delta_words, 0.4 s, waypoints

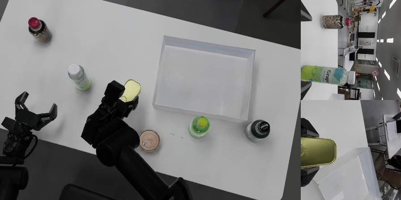R -86 1221 309, 41 66 63, 84 -1 -53, 57. L -383 1249 316, 38 6 92, 92 -4 -38, 107. Camera 1353, -1 97 23, 100 1 0

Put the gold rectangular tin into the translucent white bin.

R right 74 up 54 away 67 tipaway 1 ccw 10 close 17
